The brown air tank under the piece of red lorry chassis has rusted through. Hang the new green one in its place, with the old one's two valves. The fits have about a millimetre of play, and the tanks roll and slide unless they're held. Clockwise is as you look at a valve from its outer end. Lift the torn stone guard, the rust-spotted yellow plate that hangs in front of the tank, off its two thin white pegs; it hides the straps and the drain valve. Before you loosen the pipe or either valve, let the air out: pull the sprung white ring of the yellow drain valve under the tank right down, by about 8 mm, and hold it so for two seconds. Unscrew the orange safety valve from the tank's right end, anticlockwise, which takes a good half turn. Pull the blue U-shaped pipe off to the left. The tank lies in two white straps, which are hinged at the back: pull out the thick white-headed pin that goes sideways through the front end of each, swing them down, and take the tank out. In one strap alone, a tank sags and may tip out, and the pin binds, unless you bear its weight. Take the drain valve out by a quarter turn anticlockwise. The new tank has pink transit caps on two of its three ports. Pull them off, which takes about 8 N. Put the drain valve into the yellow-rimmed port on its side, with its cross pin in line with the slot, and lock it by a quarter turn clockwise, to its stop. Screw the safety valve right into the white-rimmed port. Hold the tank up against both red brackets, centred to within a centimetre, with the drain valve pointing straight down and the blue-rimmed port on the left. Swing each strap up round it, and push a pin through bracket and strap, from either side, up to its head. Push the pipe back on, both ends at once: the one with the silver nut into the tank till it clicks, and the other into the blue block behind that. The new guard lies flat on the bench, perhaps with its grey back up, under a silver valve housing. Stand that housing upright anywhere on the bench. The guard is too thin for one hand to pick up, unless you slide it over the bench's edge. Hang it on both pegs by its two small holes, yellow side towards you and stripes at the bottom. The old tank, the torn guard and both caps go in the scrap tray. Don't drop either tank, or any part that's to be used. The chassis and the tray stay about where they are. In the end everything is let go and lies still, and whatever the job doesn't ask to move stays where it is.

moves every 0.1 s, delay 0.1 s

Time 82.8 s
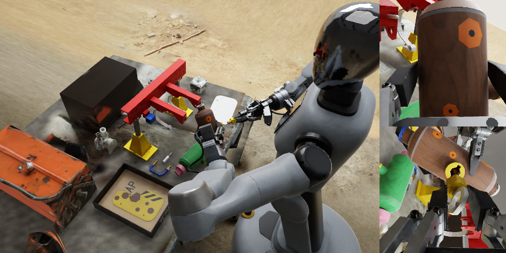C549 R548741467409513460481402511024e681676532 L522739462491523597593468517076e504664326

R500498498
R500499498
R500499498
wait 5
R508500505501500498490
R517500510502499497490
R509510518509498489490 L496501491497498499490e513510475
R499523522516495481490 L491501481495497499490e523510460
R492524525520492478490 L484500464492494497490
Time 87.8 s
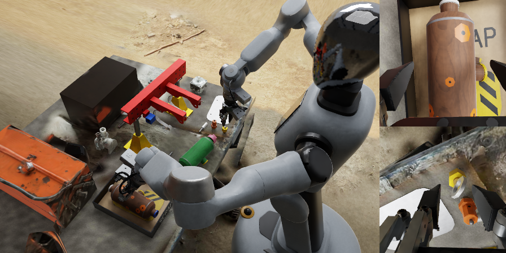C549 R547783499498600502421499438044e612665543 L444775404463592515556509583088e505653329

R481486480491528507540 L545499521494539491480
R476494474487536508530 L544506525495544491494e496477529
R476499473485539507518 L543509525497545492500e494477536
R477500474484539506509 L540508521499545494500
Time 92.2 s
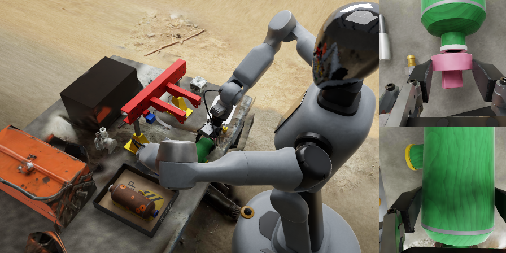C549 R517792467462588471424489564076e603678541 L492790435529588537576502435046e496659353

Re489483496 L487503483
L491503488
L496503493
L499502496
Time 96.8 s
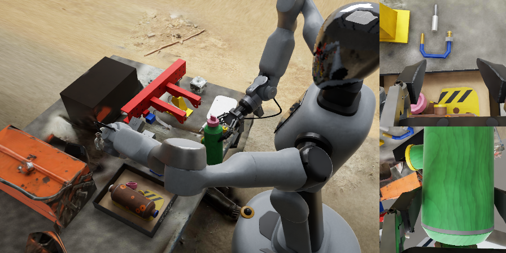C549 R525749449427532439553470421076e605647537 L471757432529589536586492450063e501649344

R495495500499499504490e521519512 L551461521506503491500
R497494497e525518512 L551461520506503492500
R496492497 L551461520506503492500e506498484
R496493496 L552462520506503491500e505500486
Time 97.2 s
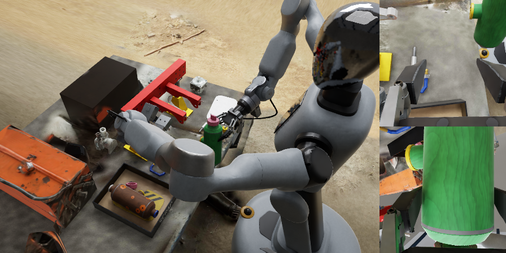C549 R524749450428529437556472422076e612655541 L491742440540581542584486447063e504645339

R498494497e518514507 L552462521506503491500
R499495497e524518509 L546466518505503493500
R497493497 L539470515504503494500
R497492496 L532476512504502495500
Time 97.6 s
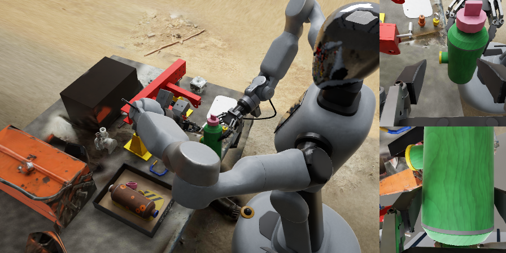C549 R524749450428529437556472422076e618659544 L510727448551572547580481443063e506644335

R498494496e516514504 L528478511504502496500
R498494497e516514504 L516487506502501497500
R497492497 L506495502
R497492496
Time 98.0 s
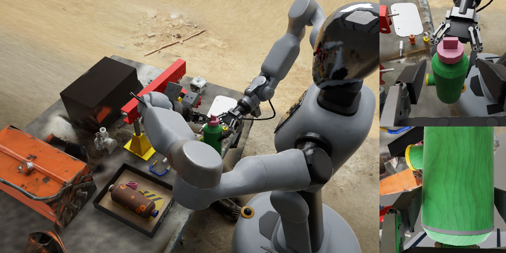C549 R524749450428529437556472422076e622663545 L518720451555568548578479440063e506643335

R498494497
R498494497
R498494496
R498494497
R498494497
R498494497
R498494497
R498494497
R499496497
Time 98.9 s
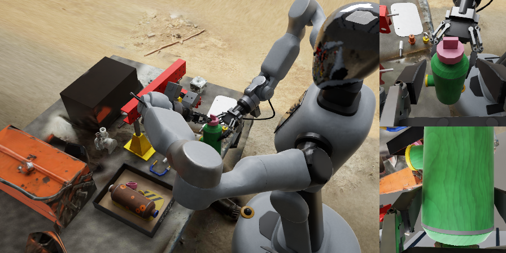C549 R524748450427528437556472422076e622663545 L519720451555568548578479440063e506643335

R499498498
hold
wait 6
L504505503
L507510506
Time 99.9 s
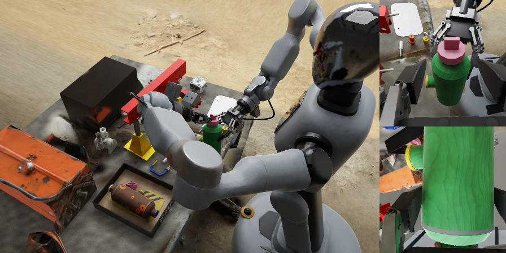C549 R523748449428528437557472423076e622663545 L519721452555568549578479441063e506644335

Re512509502 L512515508
Re514512503 L515516509
L516516509
L516516509500502500500
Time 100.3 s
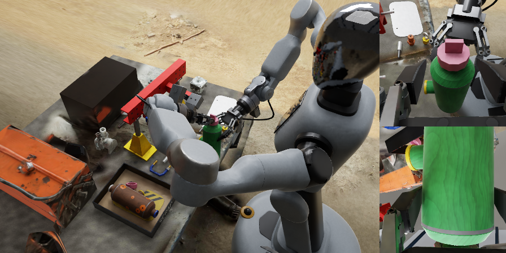C549 R523748449427527437557472423076e625666545 L522726455555568549578479441063e505645338

L513514508
Re510508501 L511512507
Re510508501 L506507504501501500460
L504502501501501500460
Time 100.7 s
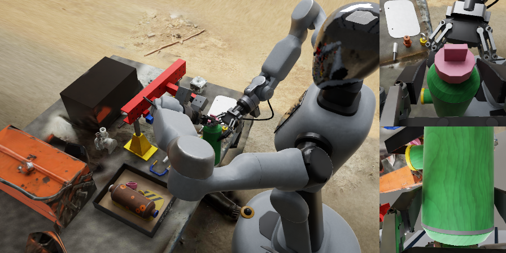C549 R523748449428528437557472423076e627667546 L527731458556568548577479440058e503646341

L501500500500500500460
L500500501500500500460
L500500501500500500460
L500500501500500500460
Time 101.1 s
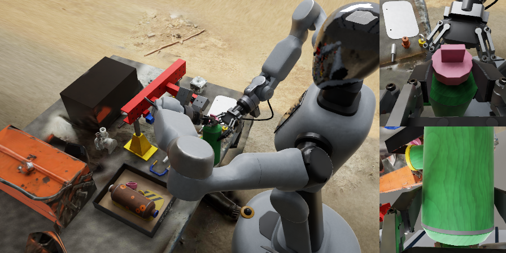C549 R523748449427527437557472423076e628668546 L528731458556568548577479440045e503646341

R501502499 L500496502
R501504498 L499492504
R500501499 L499489505
R500499501 L499486506
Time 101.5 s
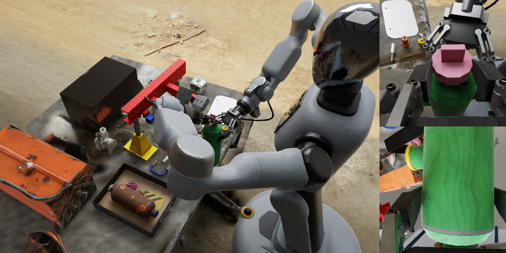C549 R523748449427527437557472423076e628669546 L528731458556568547577478440045e503646341

Re509505501 L500482508
R502502500e509506501 L500481509
L499483507
L499483507
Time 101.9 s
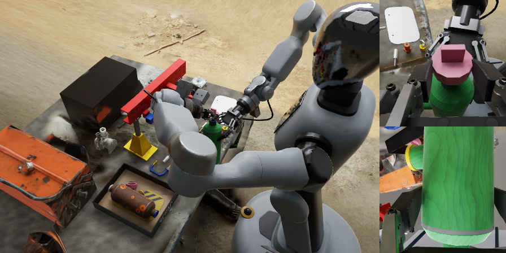C549 R523748449427527437557472423076e630670546 L528725460556567548577479440045e503644342

L499489505
L499496502
hold
hold
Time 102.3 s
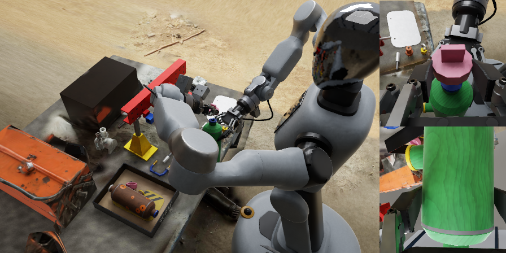C549 R523748449427527437557472423076e630670546 L528721461556567548577479440045e504642342

L493493495
L488486490
L473501481498499504490
L465521473496498507490
L462535469495497508490
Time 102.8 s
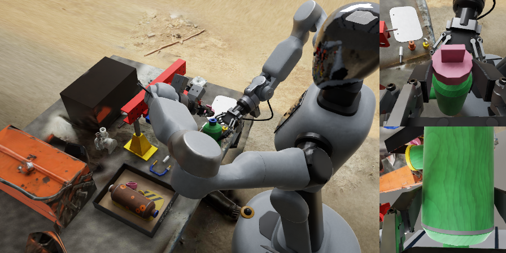C549 R523748449427527437557472423076e630670546 L521720456554570546578481440045e505642339

L463540469494497508490
L463543469494496508490
L463545469494496509490e499514489
L463545468494497509490e498515490
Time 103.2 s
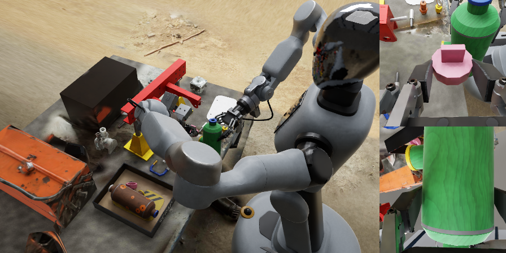C549 R523748449427527437557472423076e630670546 L505736443542580542582486445045e506644335

L464544469494497508490
L463545468494497508490
L464545467494497508490
L464545467494497508490
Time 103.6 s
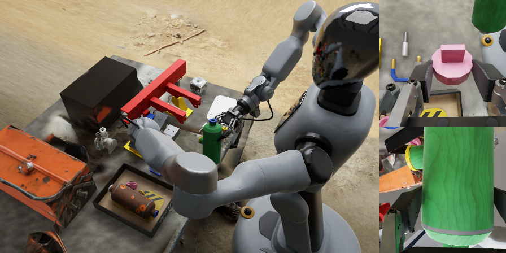C549 R523748449427527437557472423076e630670546 L490754431530588536585493448045e505649332

L463545468494496509490
L465543469494496508490
L469540470494497507490
L478535479496498505490
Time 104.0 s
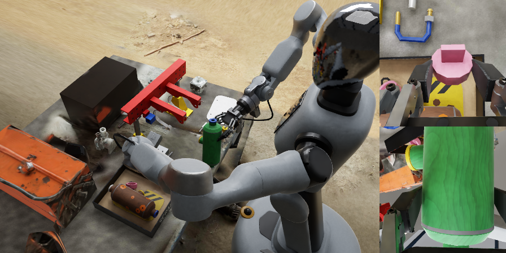C549 R523748449427527437557472423076e630670546 L476771418517594530588499453045e504653332

L487532488498499503490e494517503
L495531495e493518504
L499530498
L500526499
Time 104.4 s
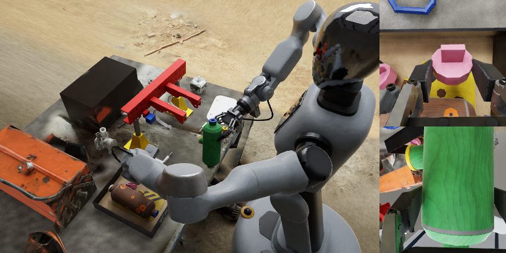C549 R523748449427527437557472423076e630670546 L471784414513595528589501454045e501659334

L500523500
L499513501500500500520
L500505500500500500520
L499500501500501500517
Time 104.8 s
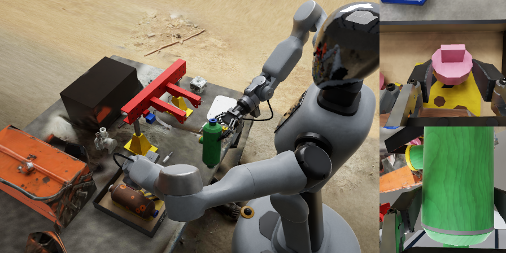C549 R523748449427527437557472423076e630670546 L471791413513595527589501454058e500662336

L500500501500501500506
hold
hold
hold
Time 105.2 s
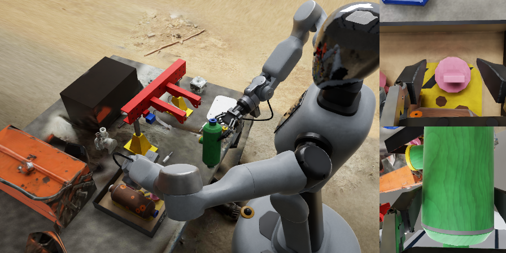C549 R523748449427527437557472423076e630670546 L471791414513595527589501454063e500662336

L499492497
L498483495
L495468492
L495461488500501501500
L504464495505515505510
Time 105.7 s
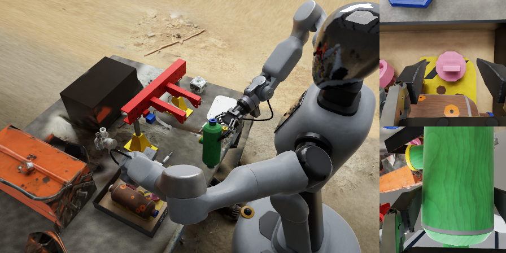C549 R523748449427527437557472423076e630670546 L470782411513595527588501453063e502659332

L517471503510528507510e514496474
L529481509512536508520e512503476
L530485514514540510515
L532486517515541512510
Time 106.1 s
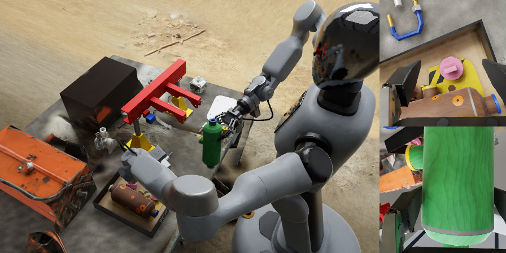C549 R523748449427527437557472423076e630670546 L476772412515593534560519423079e507657323

L531487516516540513500
L532487516516539513500
L532487515516539514500
L533487515517539515500
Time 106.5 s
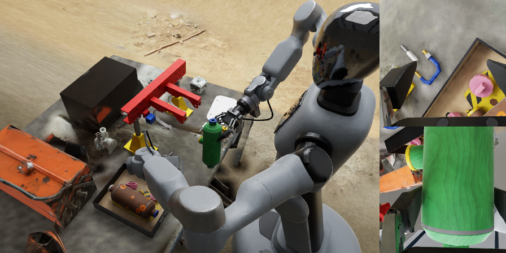C549 R523748449427527437557472423076e630670546 L487767417519588544502545411085e511658317

L533488515517538515500
L533488515518537516500
L534487512518539519500
L536487512519539520500e506500492
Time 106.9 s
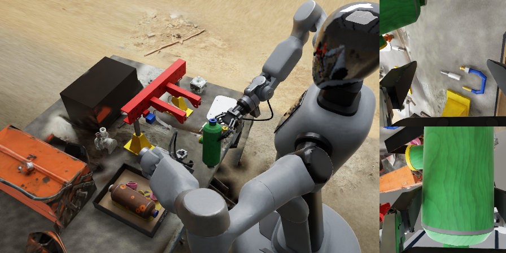C549 R523748449427527437557472423076e630670546 L498762424525581553441556442085e513658314

L537486515521539520500e504496497
L537486514520537521500
L534488513520534522500
L532488513519531521500
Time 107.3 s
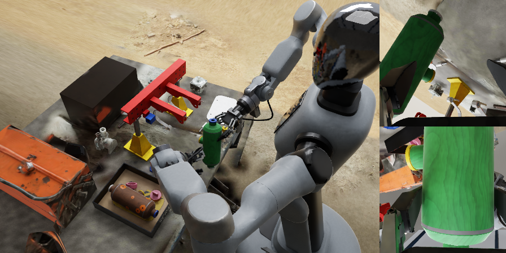C549 R523748449427527437557472423076e630670546 L509758429530574560410542492085e515658312

L530489512518528519500
L522491509513521513500
L516494506509514509500
L507497503505507505500
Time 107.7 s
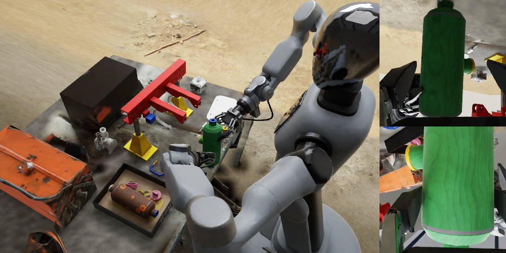C549 R523748449427527437557472423076e630670546 L518754434534568565407516533085e515659311

L505499500
hold
hold
hold
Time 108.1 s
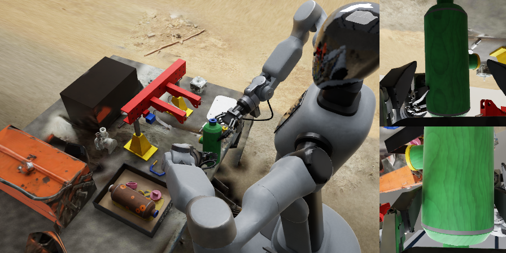C549 R523748449427527437557472423076e630670546 L519753434535567565408513537085e515659311

L504506505
L507512510
L511517514
L512518516499500499500
L513519516
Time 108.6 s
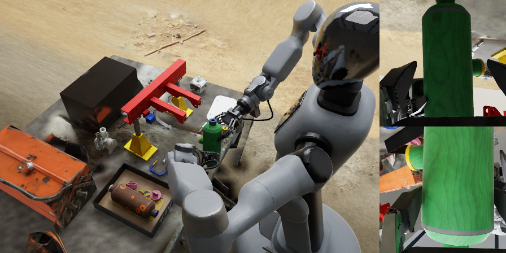C549 R523748449427527437557472423076e630670546 L522758439535567565408513536085e511659316

L512519517
L510517514
L508514512
L504508507500500499460
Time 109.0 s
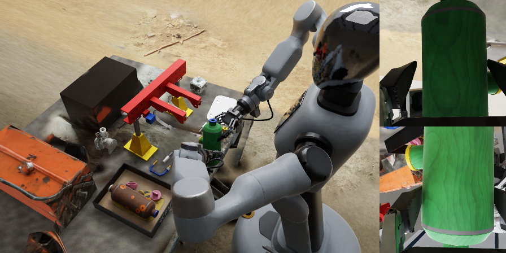C549 R523748449427527437557472423076e630670546 L527765445536567565408514537085e505660324

L501503503500500499460
L500500501500500500460
L501500501500500500460
L501500501500500500460
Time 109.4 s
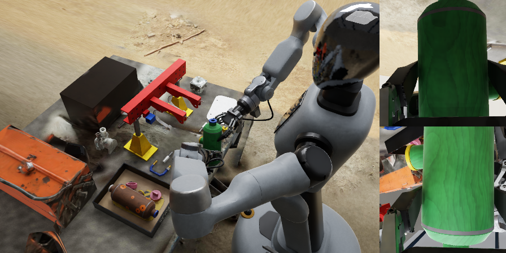C549 R524748449428528437557472423076e630670546 L527767446536567565408514537076e504661327

L501500501500500500460
L501500500
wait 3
R499499500500500500521
R499499500500500500521
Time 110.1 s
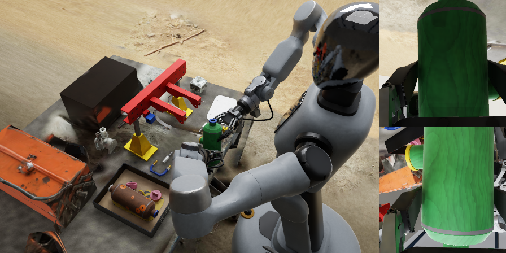C549 R524748449428528437557472423076e630670546 L527767446536567565408514536076e504661327

R500500500500500500518
R503506501500500498506 L499498502
R503506501 L499498502
R502507502 L499498501
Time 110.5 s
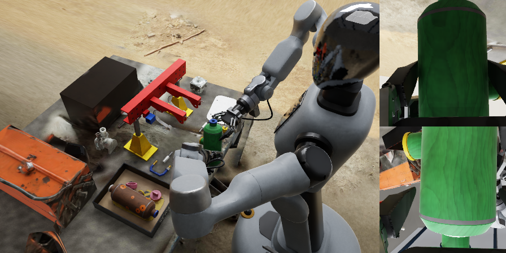C549 R523746449427526436557472423095e630670546 L528767446536568564408514536076e504661327

R502507502 L499498501
R510504508 L499498501
R517501514 L499498501
R526499523 L499498501
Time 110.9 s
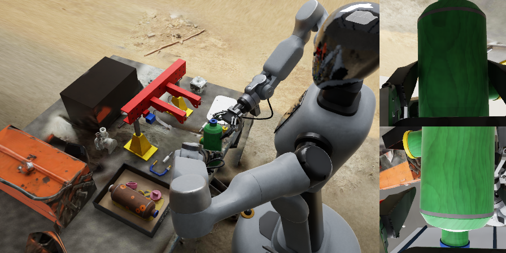C549 R524745450427525436558472423095e634669546 L528767446536568564408514536076e504661327

R532497528501501497500 L499498501
R527508532501505485460
R519518531500509475460
R513520527500511471460
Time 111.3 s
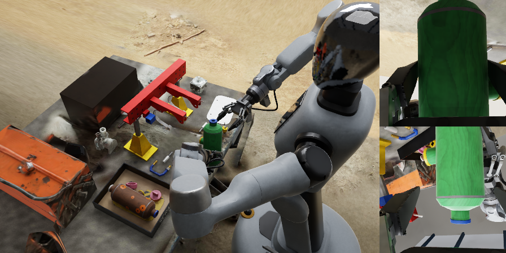C549 R535745462429536440550465421077e655668543 L527767446536567564408514537076e504661327

R511525526501513468475
R510525526502514469487 L501498502499495495490
R509525526503515470494 L502496502498490491490
R510526526504517471500 L504495502497483484490
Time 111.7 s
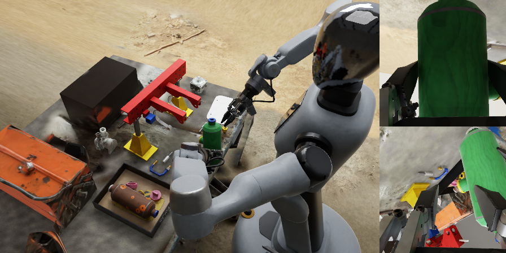C549 R538755473440565453513450414043e657665542 L527766446536566566407519532076e504662326

R510526527505518472500 L507493503495477479490
R511527528506519472500 L508493503494475477490
R510526529508520473500 L510492503495475476490
R509525530510522475500 L510492503495475476490
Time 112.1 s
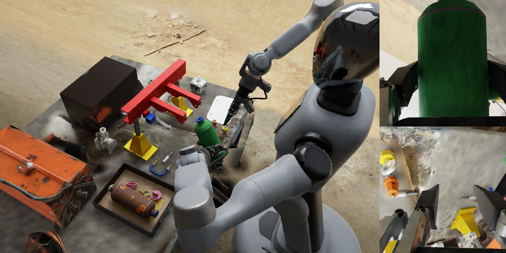C549 R542765483461588472469459414043e640656543 L529762448531560574412547498076e507665320

R509526529511522476500 L511491503495475476490
R510526527511521479500 L511489504496476475490
R509524527511521481500e447496490 L511489505497476474490
R508518520508516485500 L508488507498477473490
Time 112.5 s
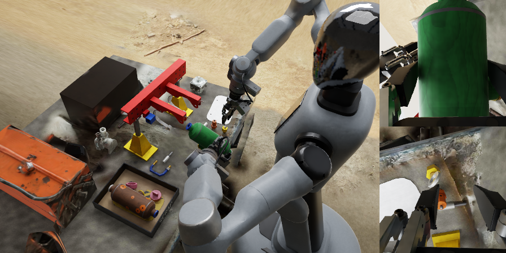C549 R545774494485599495433486427043e618648541 L531758450522556580442574465076e510669314

R505513514506510490500 L508486508498479472490
R504508508503504495500 L506486508499479473490
R504505503 L505486508500479473490
R504503502 L505487507501480471490
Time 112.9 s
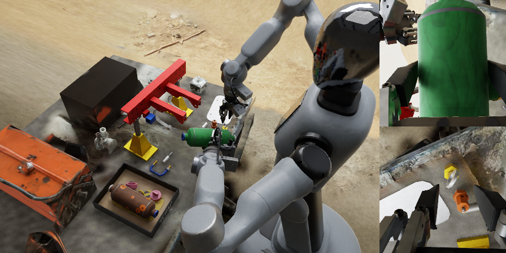C549 R546777498496600503424499435043e608648538 L532753453514550586490587451076e512672312

R504503502 L503486508501481471490
R504503501 L501485509502481470490
R505503501 L501484509503481470490
R505503501 L499486508504482470490
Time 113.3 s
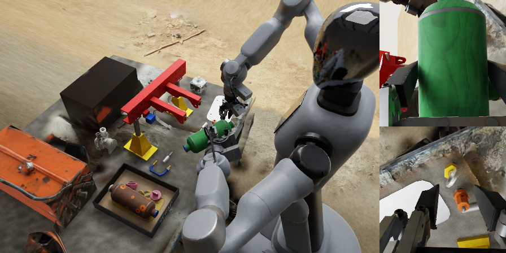C549 R546777498496600503424499435043e608648538 L531747457508544590542580458076e513674311

R505503501 L499487508504483470490
R505503501 L497488507505484470490
R505502501 L497488507506484469490
R504502501 L495490506506484468490
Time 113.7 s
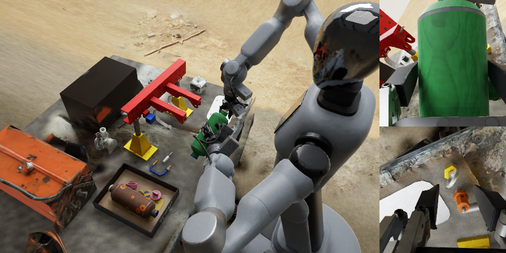C549 R546777498496600503424499435043e607648538 L529743460501537593582553478076e513677310

R502502501 L495491506507485469490
R502501501 L494493505508486469490
R502501501 L493495504508487468490
R502501501 L492498504508488469490
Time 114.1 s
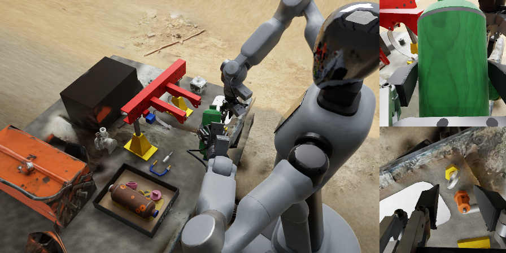C549 R546778498496600503424499435043e607648538 L525740461494529595599510503076e513680311

R502501501 L492499504509488470490
R502501501 L496500503507491477490e492498510
L498499502505495485490e492494510
L500498501503498493490
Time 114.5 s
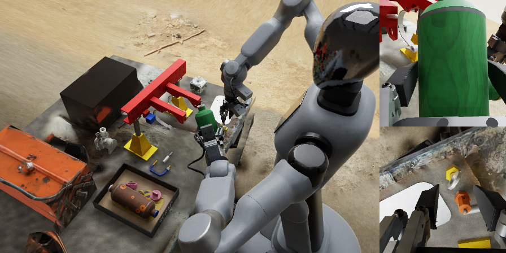C549 R546778499497600503424500435043e607648538 L521740462489523597594471518076e511682312

L501498501
L502498501
L503497501
L503497501
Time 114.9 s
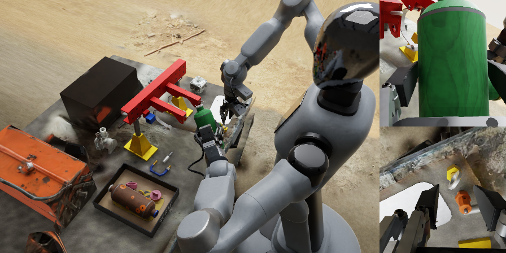C549 R547778499497600503424500435043e608648538 L521740462488523597593468519076e510681314

L503497501
L503497501
L503497501
L503498501
L502499500
hold
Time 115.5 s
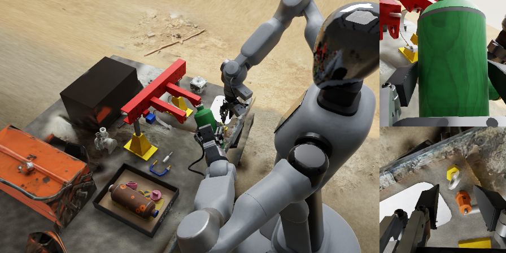C549 R547778499497600503424500435043e607648538 L521740463488522597593467519076e510681314

hold
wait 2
R499509500
R499518500
R500526501
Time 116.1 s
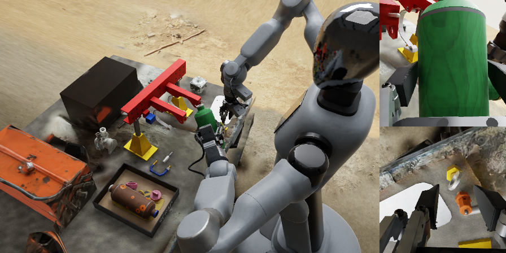C549 R546780499497600503424500435043e606650538 L521740463488522597593467518076e510681314

R499529501500501499500
R499527501
R498523501
R499513501500500500460
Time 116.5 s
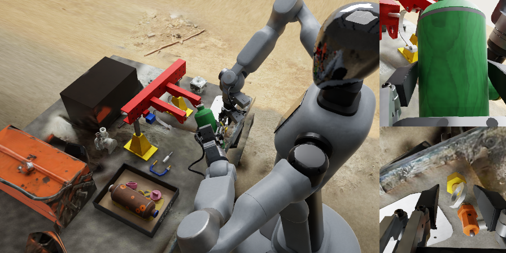C549 R546790499498600503424500435043e602655538 L521740463488522597593467518076e510681314

R500505500500500500460
R498500499500500501469
R498500499500500501477
R499500499500500501477
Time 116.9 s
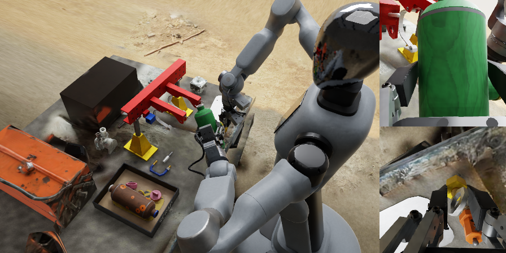C549 R546793499498600503424500435024e600656538 L521740463488522597593467518076e510681314

R499500499500500500477
hold
hold
hold
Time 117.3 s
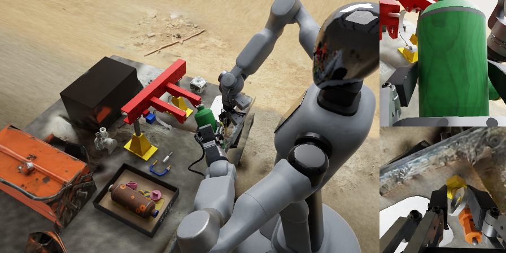C549 R546793499498600503424500436024e601656538 L521740463488522597593467518076e510681314

hold
R500491499
R500482499
R498468498498501503490
R497461496497501505490
R499462487491504513490
